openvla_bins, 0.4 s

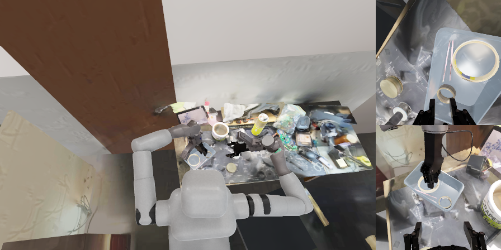R 254 156 1245, -76 22 61, 24 -79 57, 70. L 101 188 1319, 30 64 71, -73 -33 61, 24. Camera 1344, -2 -48 -87

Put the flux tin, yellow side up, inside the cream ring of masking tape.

101 146 129 131 142 82 255 128 128 128 128 128 128 84
